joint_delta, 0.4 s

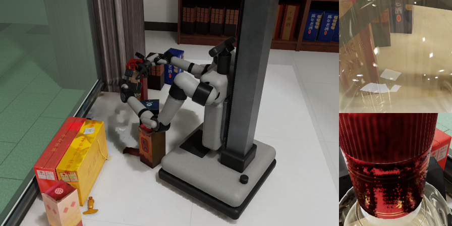R joints -29 20 -11 -85 13 17 -75, 633 -31 432, 12 94 -31, 99 -13 0, 68. L joints -17 9 -13 -91 3 16 -59, 637 -39 375, 31 -92 -24, -95 -31 -4, 89. Torso joints 44. Base. Camera -606 1258 1379, 50 -66 -56, -80 -60 0

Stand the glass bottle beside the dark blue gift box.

R498507518519500485492482 L558576546404550519491501 B500500500
